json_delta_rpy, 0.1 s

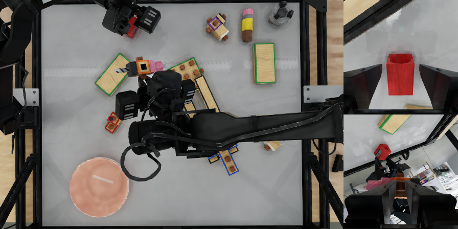R 83 64 187, 68 49 -54, -22 84 49, 13. L 301 116 40, 1 0 -100, -51 -86 0, 53. Camera -5 -6 716, 1 1 -100, -1 -100 -1

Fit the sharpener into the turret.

{"right": {"grip": 0.00}, "left": {"position": {"x": 0.0, "y": 0.0, "z": -1.4}, "grip": 0.67}}
